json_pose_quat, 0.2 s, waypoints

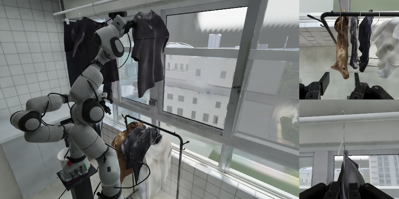R 440 -30 2232, 93 10 34, 12 -99 -3, 12. L 345 285 1485, 46 -2 -89, 1 -100 2, 50. Camera -344 -856 2104, 69 63 -36, 67 -74 0
{"right": {"position": [0.440, -0.030, 2.232], "rotation": [0.058, -0.574, -0.023, -0.816], "gripper": 0.012}, "left": {"position": [0.345, 0.285, 1.485], "rotation": [0.010, 0.971, 0.009, 0.238], "gripper": 0.050}}

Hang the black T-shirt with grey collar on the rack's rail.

{"right": {"position": [0.482, -0.032, 2.262], "rotation": [0.069, -0.552, -0.021, -0.831], "gripper": 0.000}, "left": {"gripper": 0.039}}
